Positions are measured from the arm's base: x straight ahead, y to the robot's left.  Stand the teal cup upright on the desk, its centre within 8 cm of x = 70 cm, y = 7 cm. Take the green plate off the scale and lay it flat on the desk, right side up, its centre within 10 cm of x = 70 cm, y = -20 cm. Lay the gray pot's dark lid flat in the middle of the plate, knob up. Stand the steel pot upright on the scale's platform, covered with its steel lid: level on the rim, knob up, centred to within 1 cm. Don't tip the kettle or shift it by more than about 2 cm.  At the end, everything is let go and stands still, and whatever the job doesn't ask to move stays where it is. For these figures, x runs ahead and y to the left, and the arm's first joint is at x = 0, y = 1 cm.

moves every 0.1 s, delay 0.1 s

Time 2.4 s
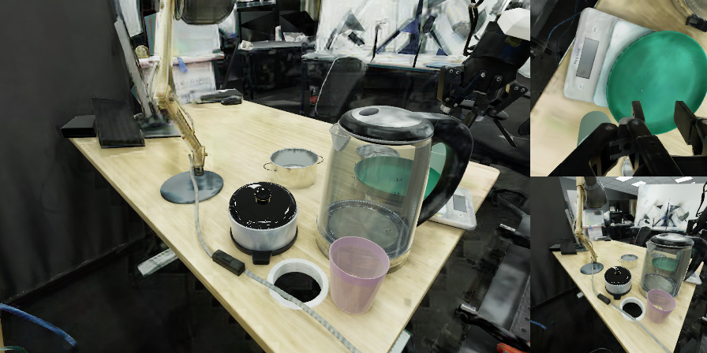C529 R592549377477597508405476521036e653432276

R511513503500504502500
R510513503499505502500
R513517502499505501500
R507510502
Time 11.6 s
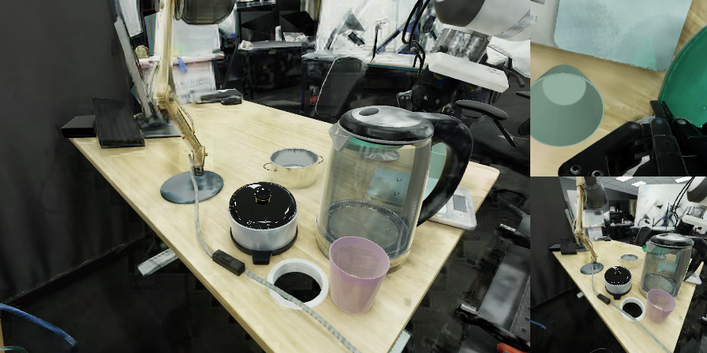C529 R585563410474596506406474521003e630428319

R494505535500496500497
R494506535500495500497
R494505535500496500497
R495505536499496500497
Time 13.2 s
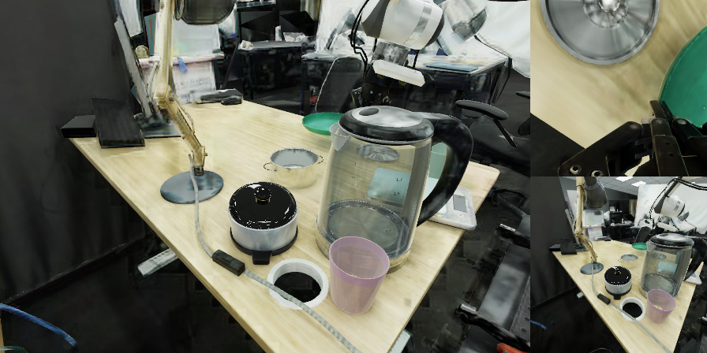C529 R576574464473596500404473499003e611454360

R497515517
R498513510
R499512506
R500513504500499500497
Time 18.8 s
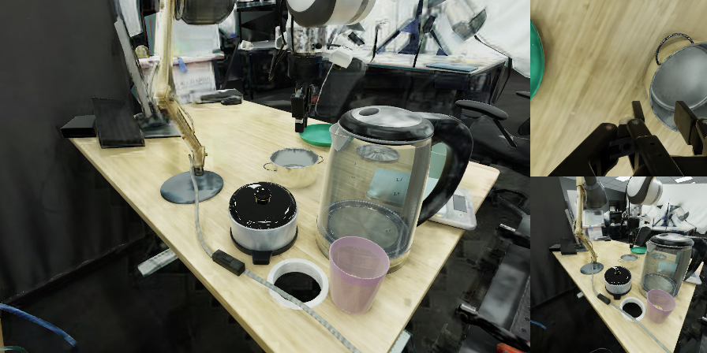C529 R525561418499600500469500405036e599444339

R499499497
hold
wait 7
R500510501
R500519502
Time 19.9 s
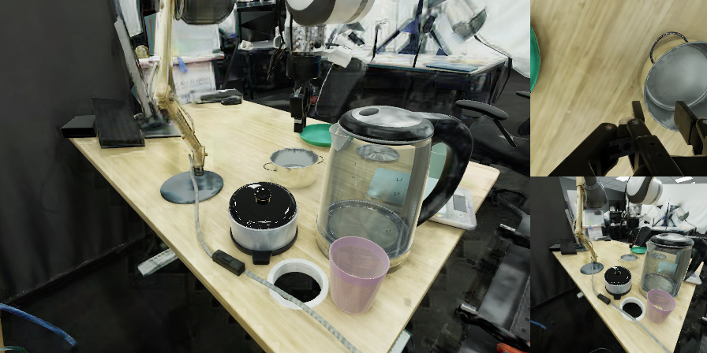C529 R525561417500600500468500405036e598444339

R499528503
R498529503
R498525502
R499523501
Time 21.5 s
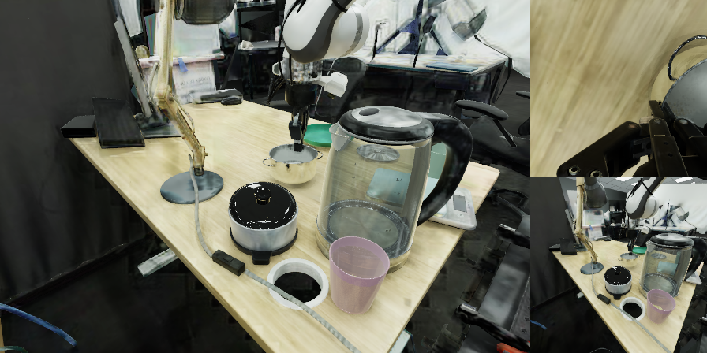C529 R524571418500600500469500405005e595448342

R501474499
R501493499
R501506500
R499502501
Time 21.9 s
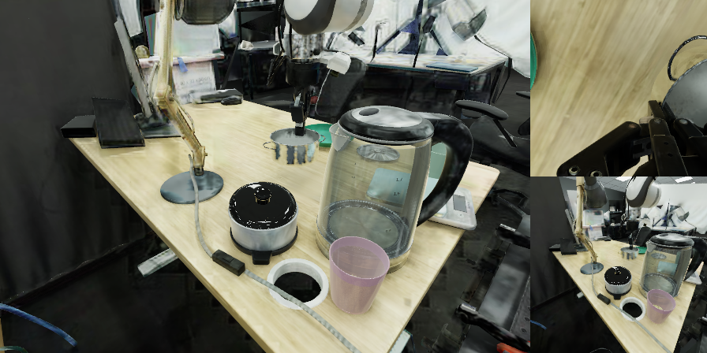C529 R524565418500600500469500405005e598445340

R500497500
R500498500
hold
hold
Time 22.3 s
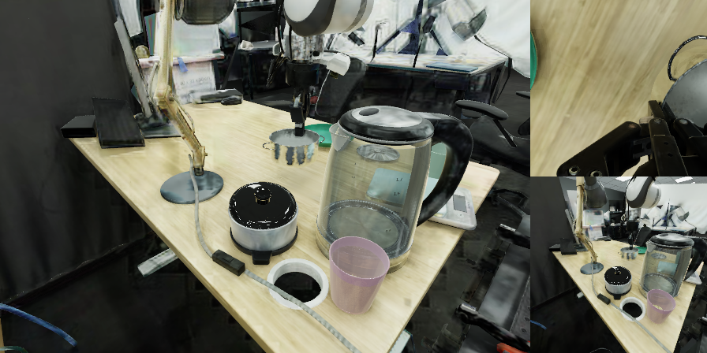C529 R524564418500600500469500405005e598444339

hold
R511500495
R523499491
R532498488
R532498488
R531500487
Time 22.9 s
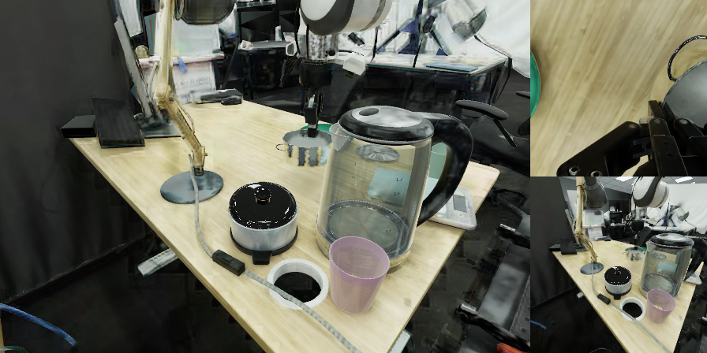C529 R535564414500600500469500405005e603440336

R531500487
R532499487
R532498488
R531499488
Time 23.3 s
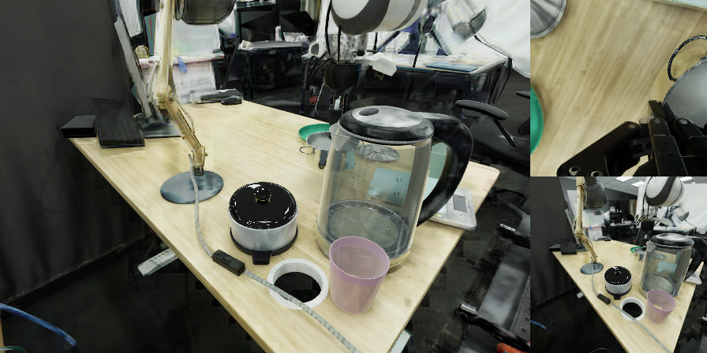C529 R548564409500600500469500405005e611435330

R531499488
R531499487
R532499487
R532499488
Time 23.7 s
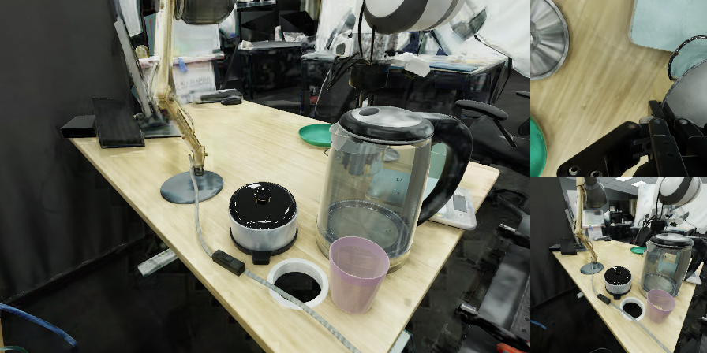C529 R561563403500600500469500405005e618431325

R532500488
R531501488
R531502488
R529503489
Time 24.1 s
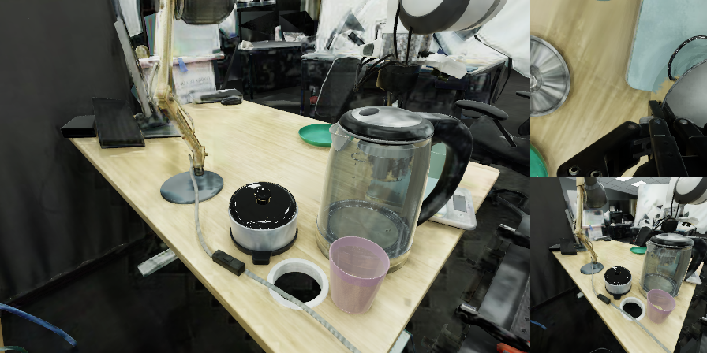C529 R574564398500600500469500405005e625428319

R526505491
R519505493
R513507496
R509508497
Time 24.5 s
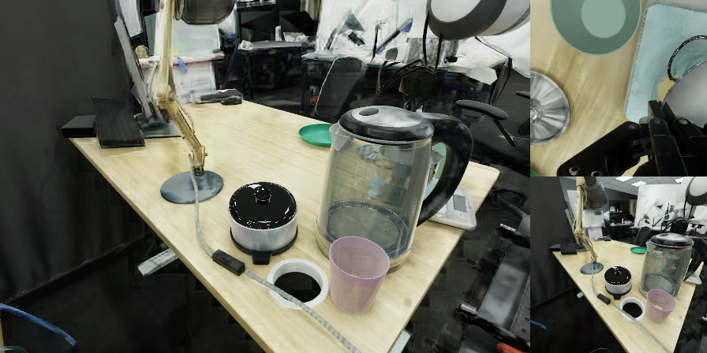C529 R583566395500600500469500405005e629427316

R507509498
R506508499
R503504500
R501504501
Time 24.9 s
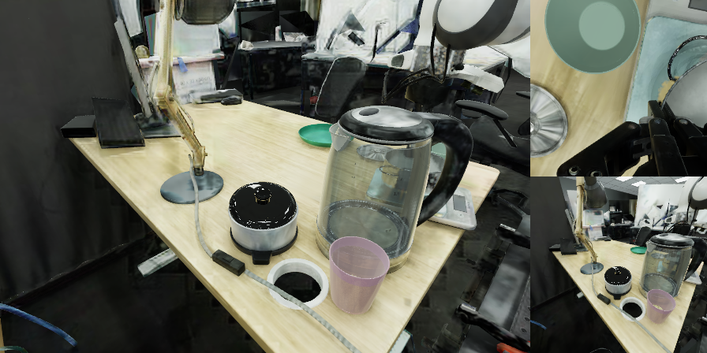C529 R585569394500600500469500405005e629427317

R500506501
R500509501
R500507501
R499503501
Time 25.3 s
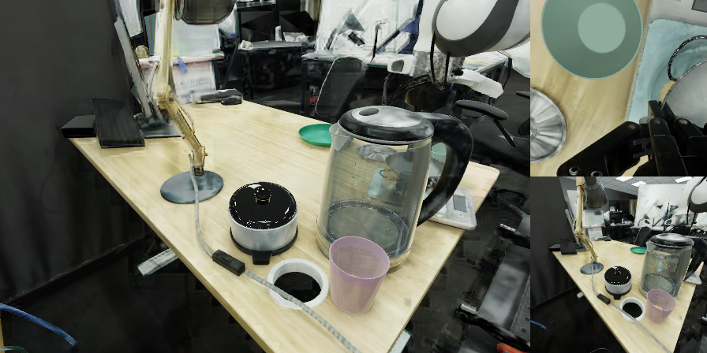C529 R585572394500600500469500405005e628427318

R499502501
R499502501500500501529
R499501501500500501529
R499501500500500500527
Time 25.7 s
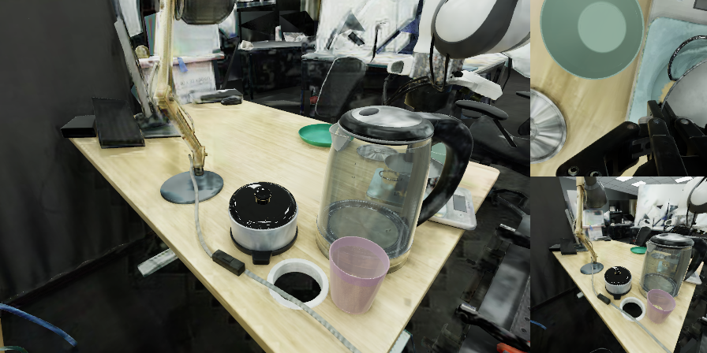C529 R585572394500600500469500405016e627428318

R500501500500500500518
R500501500500500500509
hold
hold
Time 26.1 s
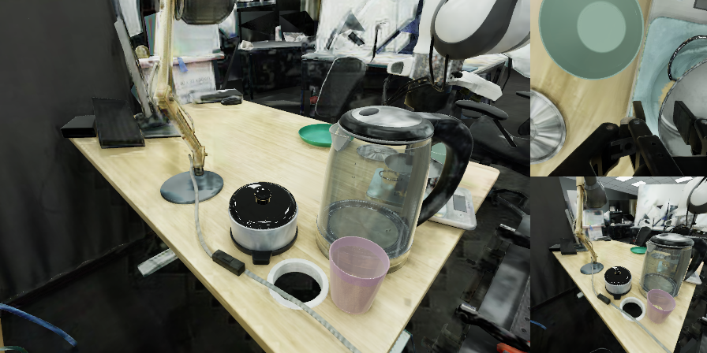C529 R585572394500600500469500405034e628427317

hold
R500487500
R500474500
R500470509
R501477519
R501494530500501499516
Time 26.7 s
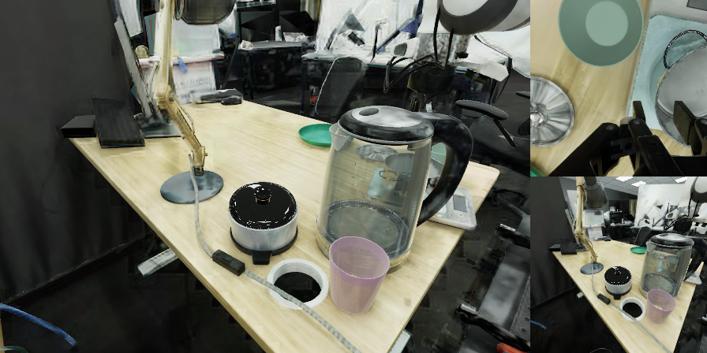C529 R585562398499600500469500405034e630427315

R501501532500502499516
R500505532499502500513
R499505532499502500500
R499506532
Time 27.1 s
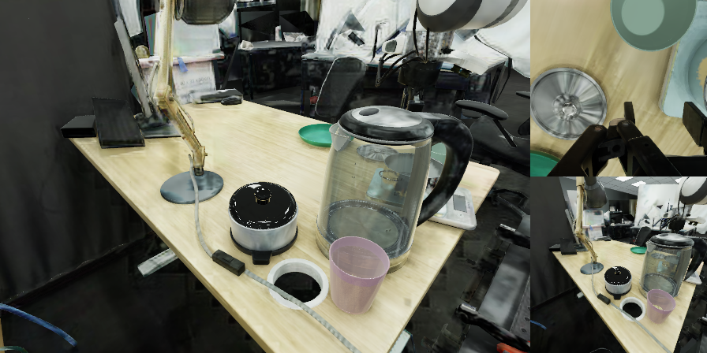C529 R585564411500600500466500406050e625429323

R499507531500502500500
R499507531
R500507532500502500500
R500504519
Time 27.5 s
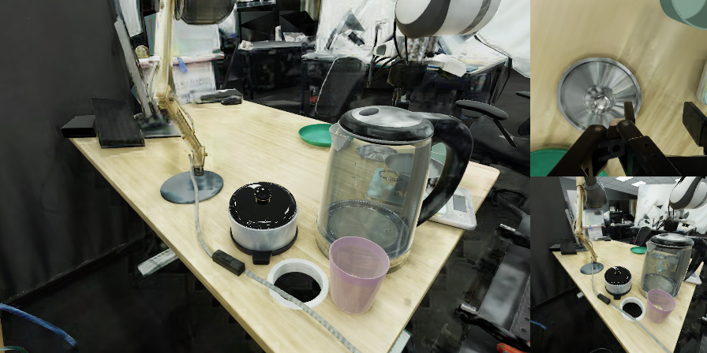C529 R585567424500600501463501407050e620433332

R499504515
R499502515499501500500
R500504519
R500504513
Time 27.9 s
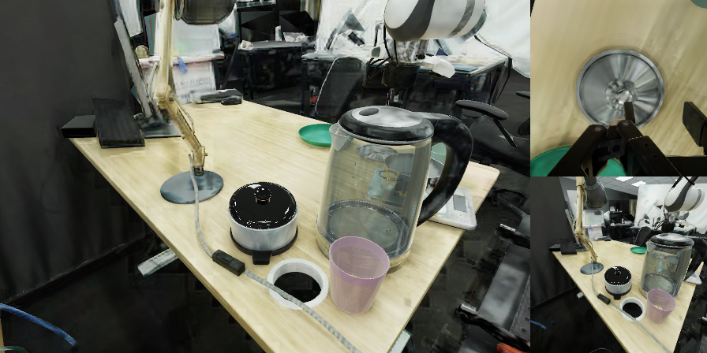C529 R585569431500600500462500408050e617435337

R499502508
R499500508
R500501510
R500502508
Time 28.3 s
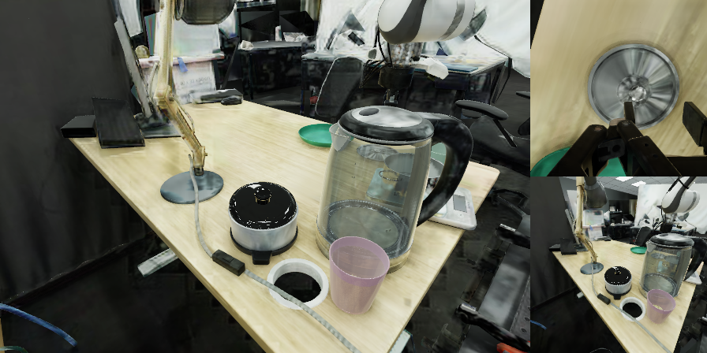C529 R585570434500600500462500408050e616437340

R500501506500501500500
R499501507
R500501508
R500501505
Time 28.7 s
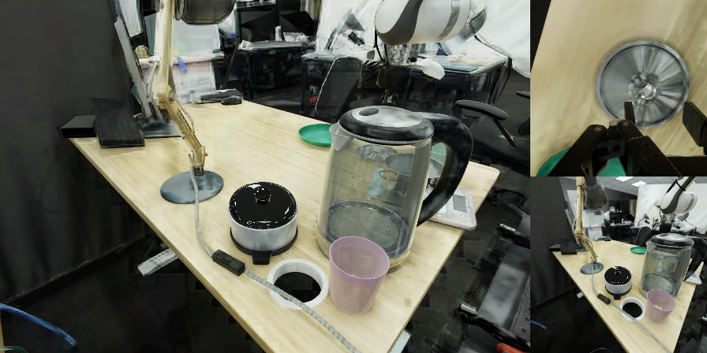C529 R585570437500600501461501408050e615439342

hold
hold
hold
hold
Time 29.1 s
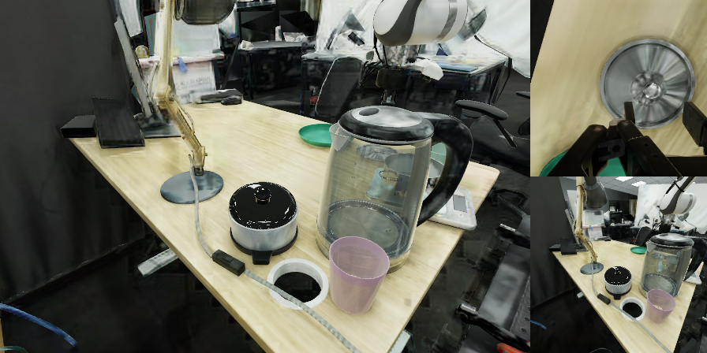C529 R585571437500600500461500408050e615439343

hold
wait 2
R500511501
R500523501
R500532502
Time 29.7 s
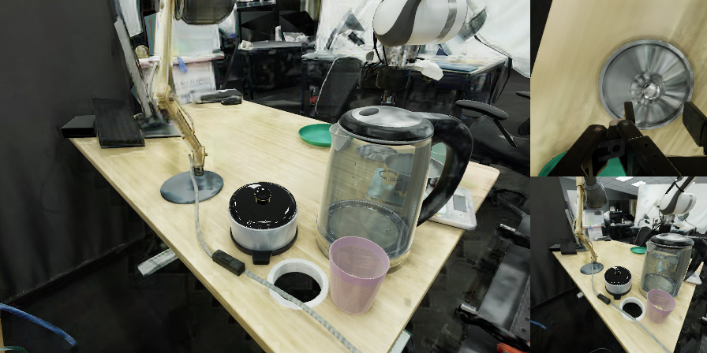C529 R585574437500600500461500408050e614441345

R499531502
R499521502
R500515502
R500508502500500500460
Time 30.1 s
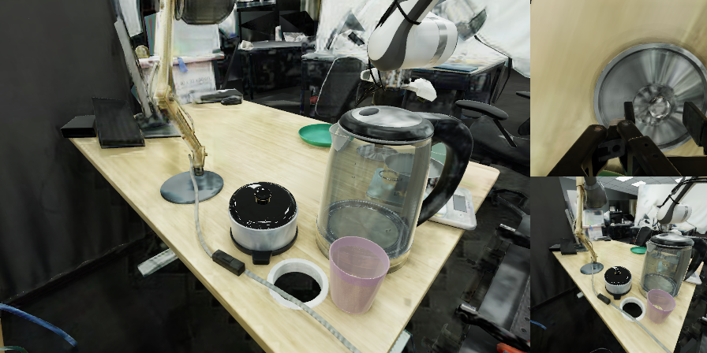C529 R585584437500600500461500408050e611444349

R500503501500500500460
R499500501500500501460
R500501500500500500463
R501501500500500500472
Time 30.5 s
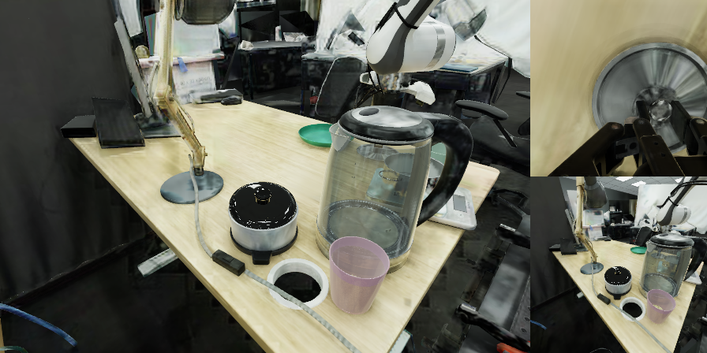C529 R585585438500600500461500408022e611445350

R501501500500500500478
R501495500500500500478
R501488500500500500478
R500478500
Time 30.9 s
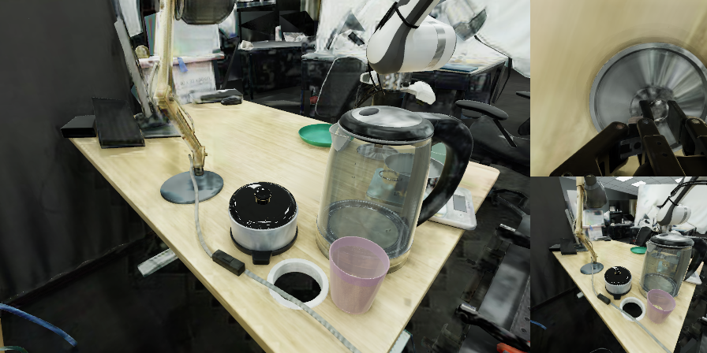C529 R585583438500600500461500408022e612444349

R500472499
R501470499
R501470499
R501482499
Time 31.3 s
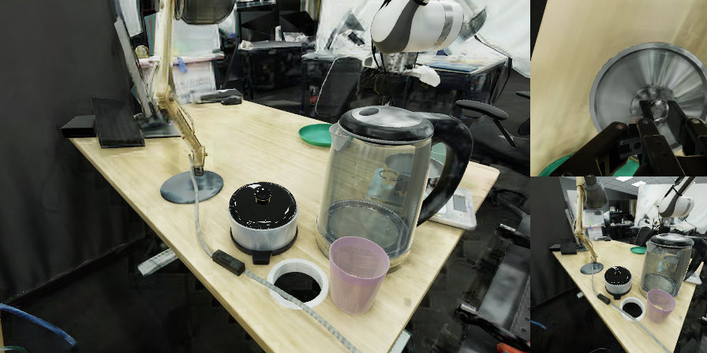C529 R584571438499600500461500408022e614441345

R501494500
R501503500
R501502501
hold
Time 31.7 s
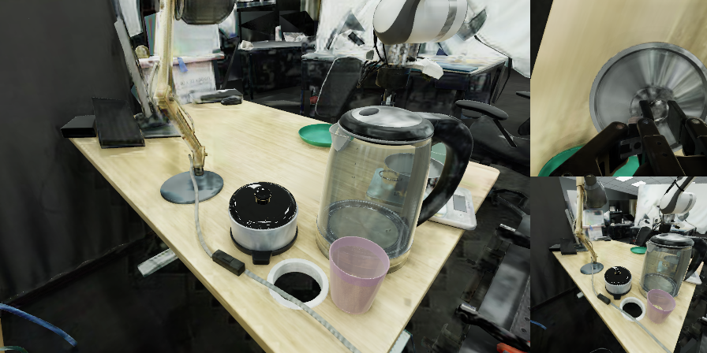C529 R585570437500600499461499408022e615439343

hold
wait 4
R499490494
R499479488
R498475476
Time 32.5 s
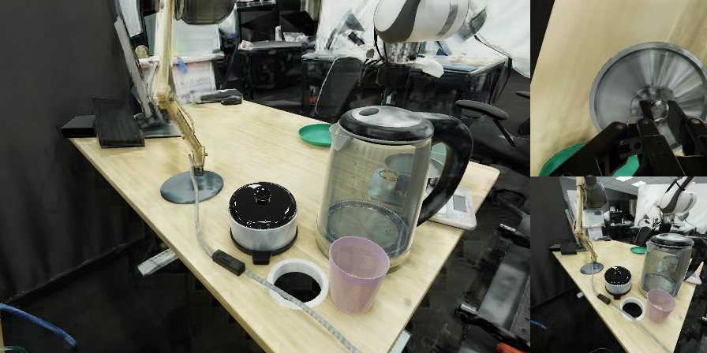C529 R584566436500600500461500408022e616437340

R499480470
R498488466
R498488467
R498489467
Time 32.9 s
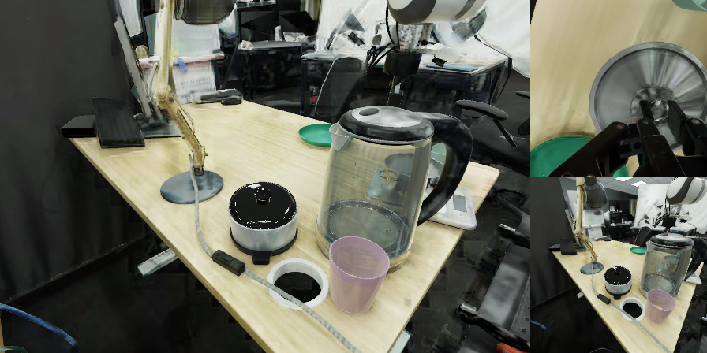C529 R583559423500600500461500408022e622432330

R498491466
R497492466
R497492466
R498492466
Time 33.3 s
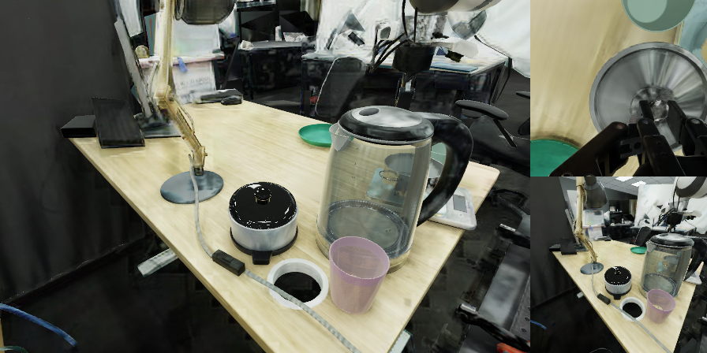C529 R582556409500600500461500408022e628428319

R498492466
R497493465
R497494465
R498498465
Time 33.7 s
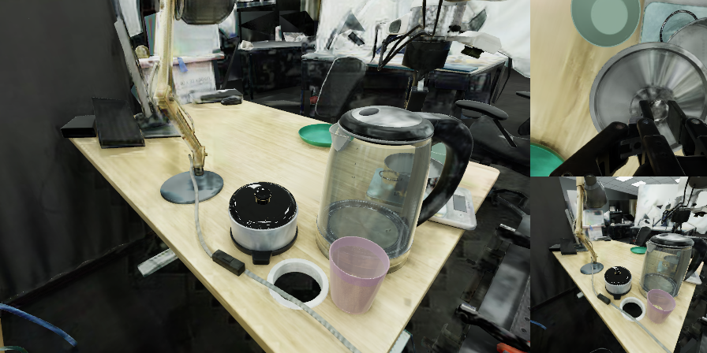C529 R581553395500600500461500408022e635426309

R498500465
R498508469
R498513475
R499513485
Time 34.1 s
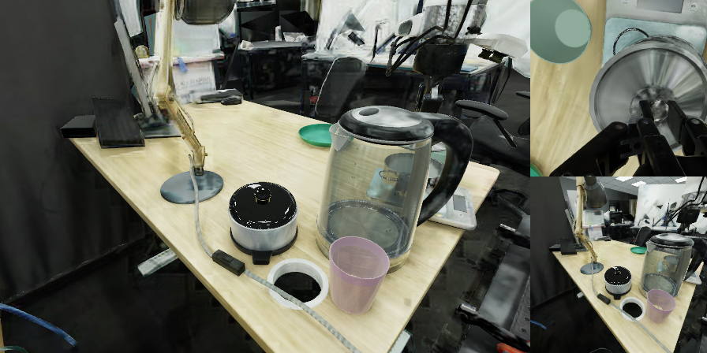C529 R580556382500600500461500408022e639426302

R499513494
R499513499
R499515499
R498512499
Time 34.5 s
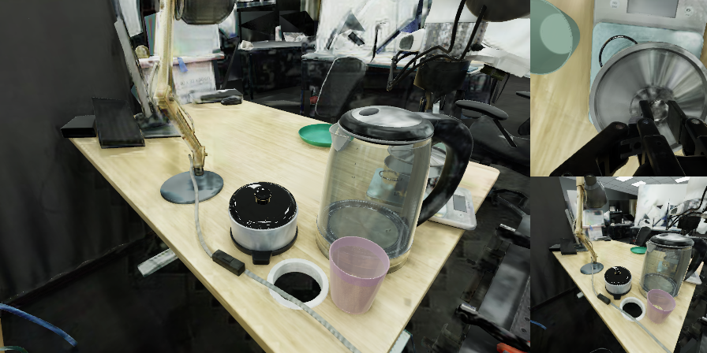C529 R580561380500600500461500408022e638426303

R498507500
R499507500
R499508501
R499507500
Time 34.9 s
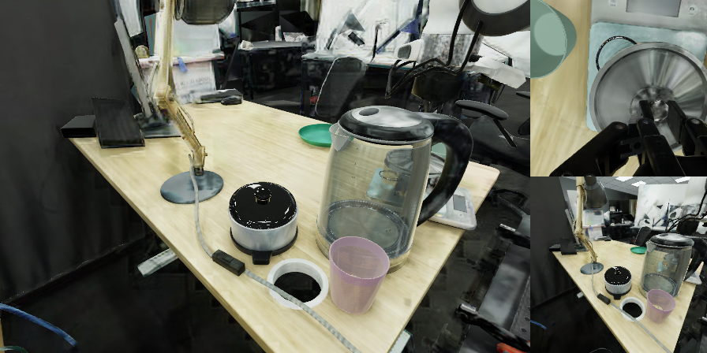C529 R580564380500600500461500408022e636426305

R499504501
R499503500
R500503500
R500503500
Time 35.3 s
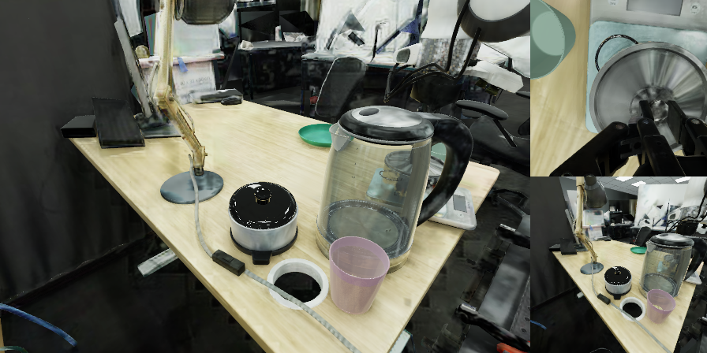C529 R580565380500600500461500408022e635426306

R500501500500500500528
R500499500500500500528
R500499500500500500528
R500499500500500500520
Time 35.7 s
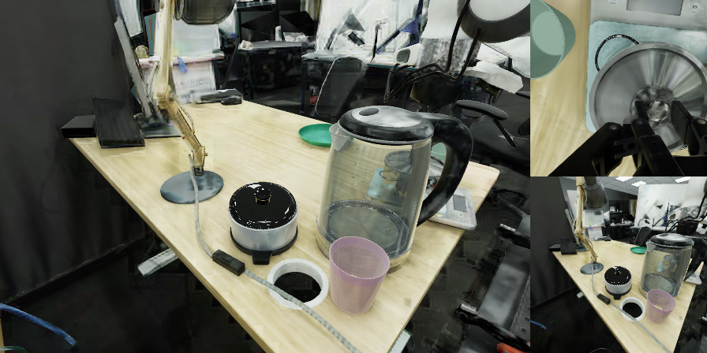C529 R580565380500600501461500408039e635426306

R500500499500500500511
hold
hold
hold
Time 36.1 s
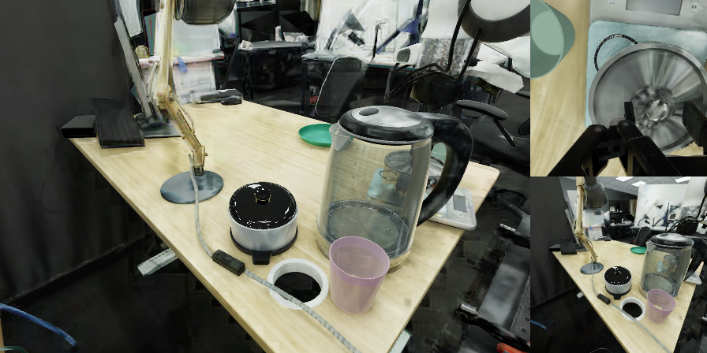C529 R580565380500600501461500408050e635426306

hold
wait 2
R501487501
R502474502
R511472509499492500500
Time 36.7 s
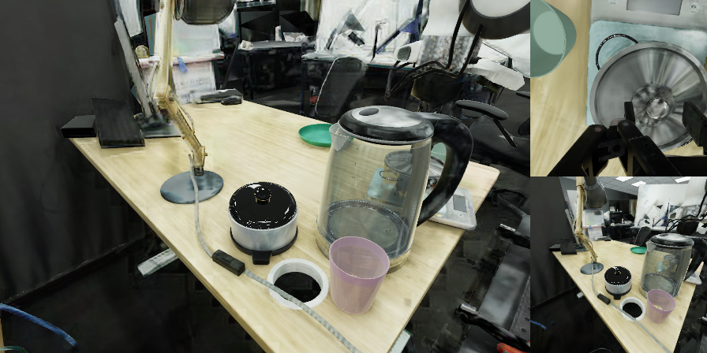C529 R580560380499600501461500408050e637426304

R521481515499485499500
R527495522500483499538
R526497523500483500538
R525499521500482500535
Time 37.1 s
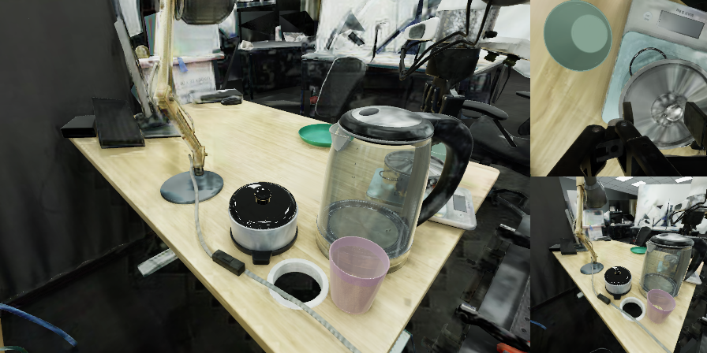C529 R589555387500600501484500401062e642426301

R527500522500482500526
R516500514500490499517
R513501512499492500508
R512502512500489499500
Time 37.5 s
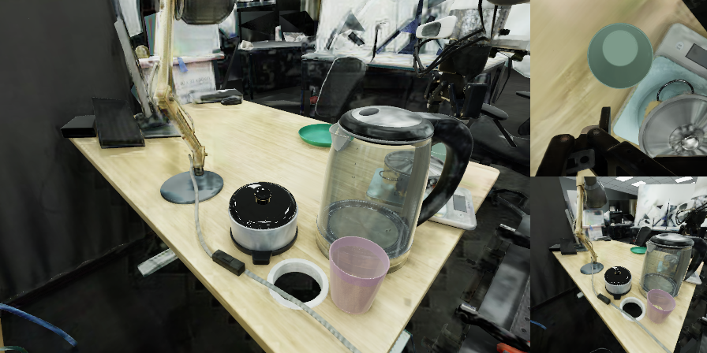C529 R597555393500600500502500400088e642426304

R517502515500489500500
R510501509500493500500
R507501507500496500500
R507501507500496500500
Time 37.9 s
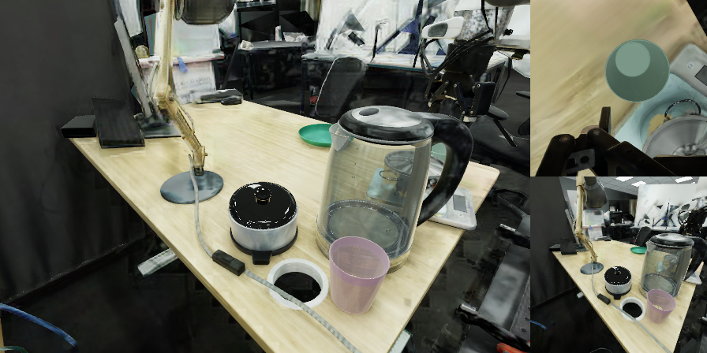C529 R601555397499600500514500401088e642426305

R508501508500496500500
R507501507
R506502506500498499500
R506502506500497499500
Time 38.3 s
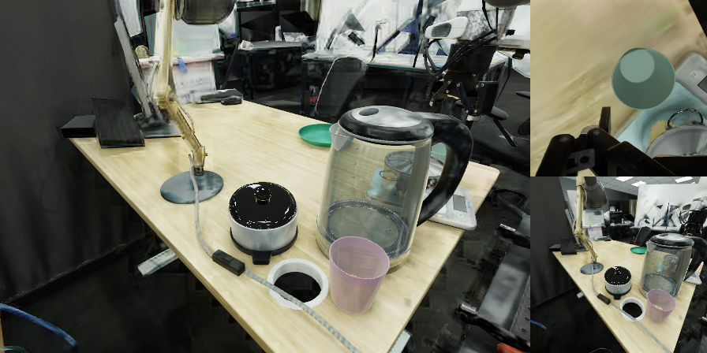C529 R604555399499600500518500402088e642426306

R507501507500497500500
R505500505
R503500503
hold
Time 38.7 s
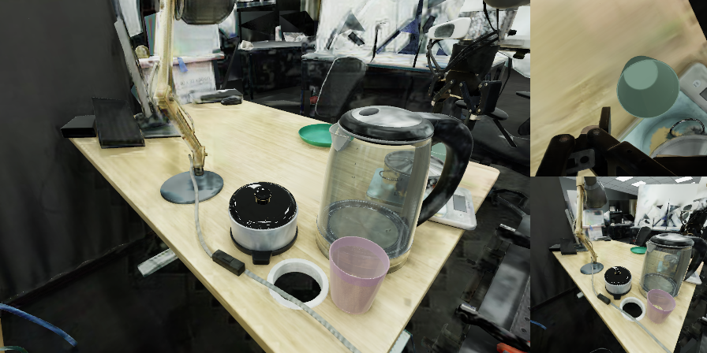C529 R606555401499600500520500402088e641426308

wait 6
R501511501
R501521501
R501530501
R500529501
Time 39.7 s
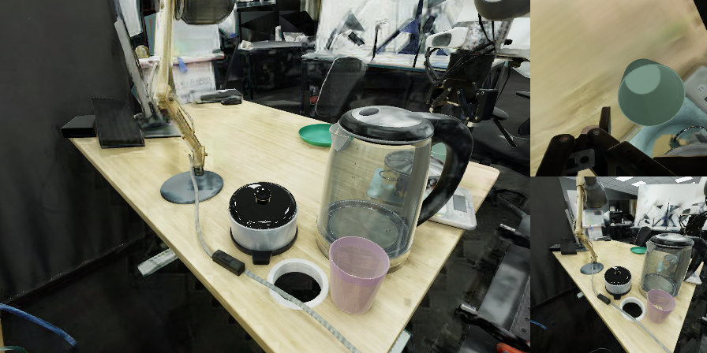C529 R607563402500600500520500402088e638426312

R500526500
R500525500
R499519500
R500514500
